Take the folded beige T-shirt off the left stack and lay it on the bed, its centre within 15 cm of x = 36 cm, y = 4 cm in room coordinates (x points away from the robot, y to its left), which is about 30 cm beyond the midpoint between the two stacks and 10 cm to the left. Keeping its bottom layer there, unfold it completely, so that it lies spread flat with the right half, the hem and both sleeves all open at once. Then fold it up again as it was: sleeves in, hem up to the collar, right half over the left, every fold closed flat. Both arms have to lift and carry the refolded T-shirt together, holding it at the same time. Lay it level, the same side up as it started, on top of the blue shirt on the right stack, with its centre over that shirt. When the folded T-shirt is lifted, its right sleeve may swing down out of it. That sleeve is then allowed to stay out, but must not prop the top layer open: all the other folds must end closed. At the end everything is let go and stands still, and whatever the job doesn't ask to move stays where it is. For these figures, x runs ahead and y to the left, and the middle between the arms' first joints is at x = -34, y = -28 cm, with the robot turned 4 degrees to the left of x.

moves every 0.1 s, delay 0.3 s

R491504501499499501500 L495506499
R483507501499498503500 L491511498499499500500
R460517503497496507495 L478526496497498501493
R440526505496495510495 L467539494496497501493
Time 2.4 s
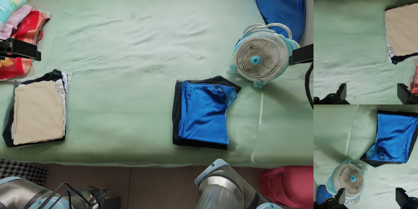C563 R587585323504588548400503503087 L410585327502587549400500504087

R421534507495493513492 L457551493494496501487
R409539508494492515490 L451559492493495502487
R403542508494491516493 L447563491493494502487
R399543508494491517493 L445566490493494502488
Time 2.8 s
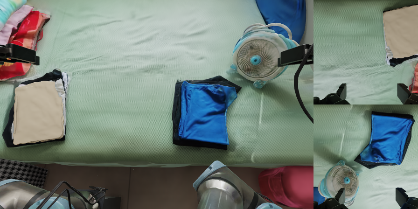C563 R577590324497589546400497500083 L405591326500588547400499502081

R398543507494490517492 L444567490493494502488
R397544507493490518494 L444567490493494501488
R396544507493490518492 L444568489493494501488
R396544507493490518493 L443568489492494501489
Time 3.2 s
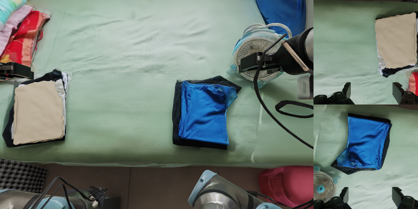C563 R557598326484589542401486494077 L394604324497590543400498498072

R396544506493491517493 L443568489492495502488
R396544506493491517493 L443568489492495502489
R396543506493491517493 L444567489492495502488
R395543506493490517493 L444567489493494502488
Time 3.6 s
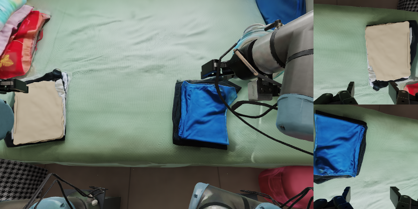C563 R532608328468588535405471487070 L380620322494593537400497493060

R395543506493490517492 L444567489493494501487
R396544506493490517493 L444568489493494501488
R396544506493490517492 L444568488493494501487
R396544506493490518493 L444568488493494502489
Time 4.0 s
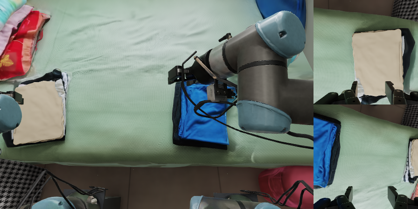C563 R507619330453584527412457482063 L367636320491595531401494489049

R396544505493490518493 L445567488493495502489
R396544505493490518493 L445566489493495502489
R396544505493491517493 L450562490493496501492
R396543506494491517493 L455559490494496501492
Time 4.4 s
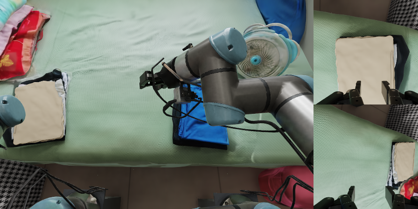C563 R480630332438577517422442477054 L352654317488596524402492484034

R397543506494491517492 L463552492496497501500
R397543506494490517493 L470546494497498501500
R402541505494490517493 L478536495
R406540505494491516493 L485528496
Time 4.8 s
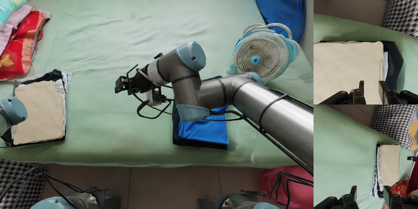C563 R458639334428569509431432475049 L342667315487597519402490482028

R424533503495493513500 L491518497
R440526502496494510500 L494511498
R461517501497496507500 L497506498
R476510500498497504500 L498503499
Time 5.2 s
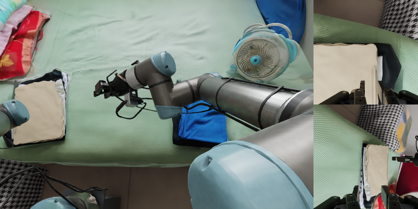C563 R435649335419558500444422474042 L336676314486598517402489481026

R487506500 L499502499
R493503500
R496502500
R498501500
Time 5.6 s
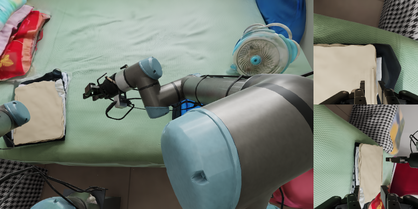C563 R424654336415553496450417474040 L335678314486598517402489481026

hold
hold
hold
hold
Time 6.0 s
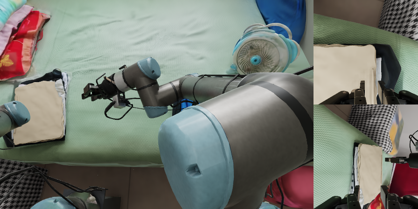C563 R422654336415552495451417474040 L334678314486598517403489481026

L499500501
L499501501
L498501501
L497502502
L497501503501500501500
L496502503
L496501503
L497502502500500502500
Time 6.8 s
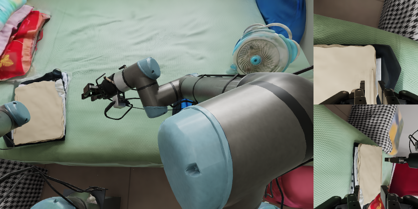C563 R422654336415552495451417474040 L334679314486598516403489481026

L497502502
L498502501
L499503502
L500503501
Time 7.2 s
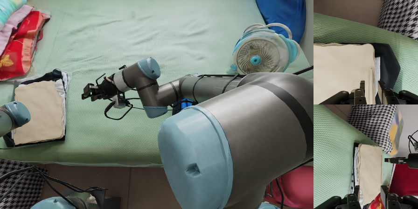C563 R422654336415552495451417474040 L333679314485597517403488480026

L500504501
L500504501
L500504501
L500504501
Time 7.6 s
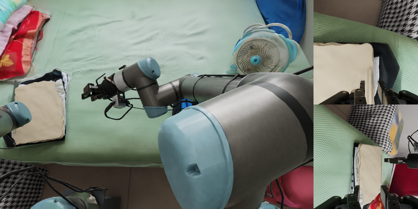C563 R422654336415552495451417474040 L333680314484597517403487480026

L500504501
L500504501
L500504501
L500504501
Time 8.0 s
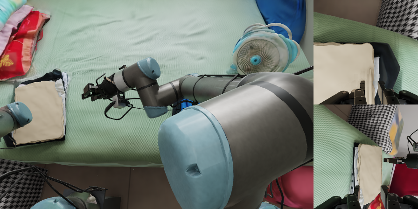C563 R422654336415552495451417474040 L333681314484597517403487480026

L500504501
L500504501
L499504501
L499504501
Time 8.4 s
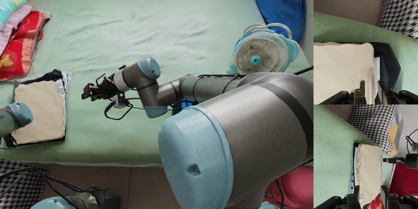C563 R422654336415552495451417474040 L333682315484597517403487480026

L499504501
L499504501
L499504501
L500504501
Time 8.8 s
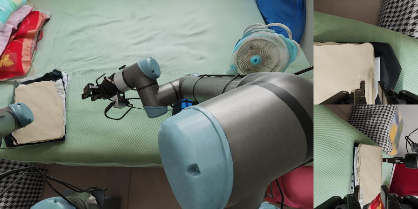C563 R422654336415552495451417474040 L332683315484597517403487481026

L500504501
L500504501
L500504501
L500504501
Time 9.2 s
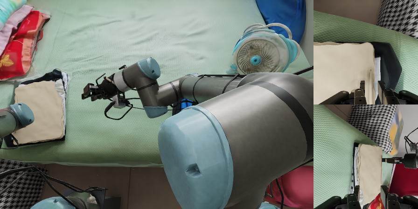C563 R422654336415552495451417474040 L332684315484597517403487481026

L500504501
L499504501
L499505501
L499504501
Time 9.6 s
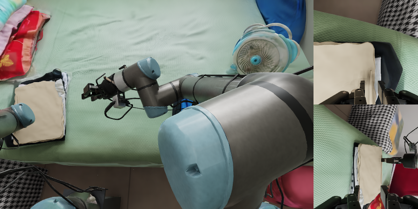C563 R422654336415552495451417474040 L332685315484597517403487481026

L499504501
L500504501
L500504501
L500504501
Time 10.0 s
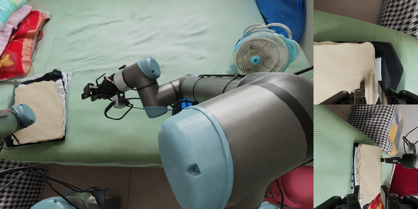C563 R422654336415552495451417474040 L332686315484597517403487481026

L500504501
L500504501
L500500500
L500500500
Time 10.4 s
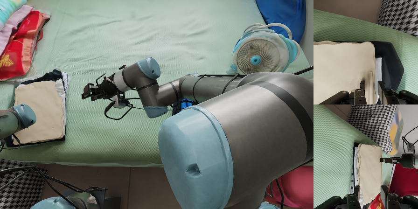C563 R422654336415552495451417474040 L332687315484597517403487480026

L500499499
L500498499
L500497499
L500496500
L500496500
L500497501500500500475
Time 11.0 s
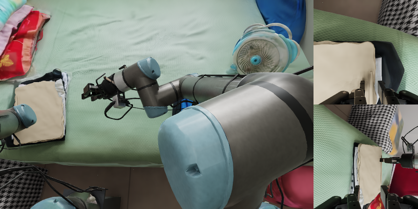C563 R422654336415552495451417474040 L332687315484597517403487481026

L500498501500500500475
L500499501500500500475
hold
L500500501501500500489
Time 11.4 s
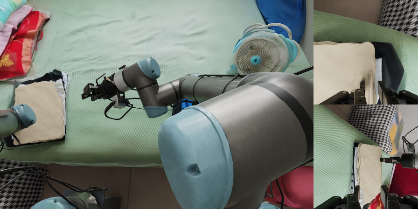C563 R422654336415552495451417474040 L332687315484597516403487481026

L500500501501500500495
hold
hold
hold
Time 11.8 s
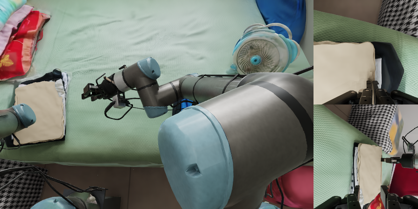C563 R422654336415552495451417474040 L332686315484597516403487481004

R493502499500500501500 L500500499500501497497
R485505498500500502500 L499500499500501494497
R468510496499500505500 L499499499501502489497
R453514493499499507500 L498499499502503485497
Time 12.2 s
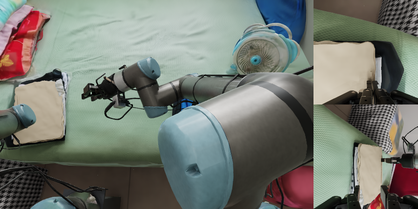C563 R422654336415552495451417474040 L332686316484597517403487480004

R442518491499499509500 L498498499503504481497
R435520490499498510500 L497498500504504479497
R431522489498498510500 L497498500504504478497
R429523488498498510500 L497498500504504478497
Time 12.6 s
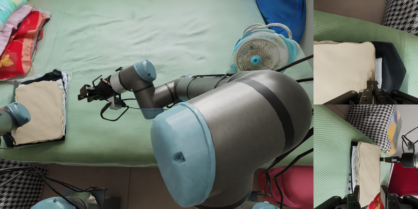C563 R414657335413549494454415475040 L332686315494598518402497482004

R431523488498498510500 L497498500504504478497
R432522488498498510500 L497498499504505477497
R444519490499498508500 L497498499503504480497
R455515491499499507500 L497498500503503483497
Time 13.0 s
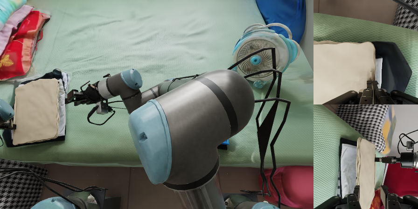C563 R398662333409541493462411475040 L331686315512597522402516486004

R470510494499499505500 L498498500502502489497
R482506496 L499499500501501493497
R490503497 L499499500501501497497
R495501498
